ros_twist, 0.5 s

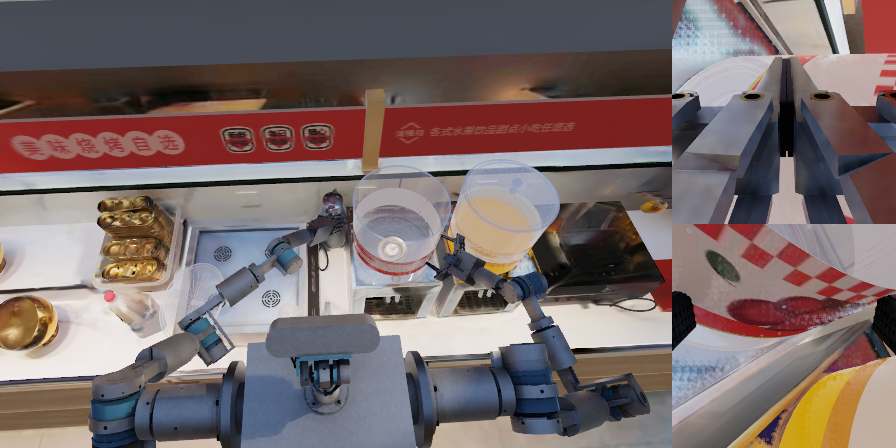R 538 -375 421, 75 32 -59, 66 -49 57, 93. L 684 -117 414, 56 -71 -43, 23 -37 90, 0. Camera -159 -5 1613, 56 -3 -82, -6 -100 0

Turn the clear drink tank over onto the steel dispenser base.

right_twist: {linear: {x: 0.005, y: -0.006, z: -0.002}, angular: {x: 0.01, y: 0.01, z: -0.02}}
right_gripper: {position: 0.093}
left_twist: {linear: {x: 0.004, y: -0.002, z: -0.005}, angular: {x: 0.00, y: 0.00, z: 0.00}}
left_gripper: {position: 0.000}
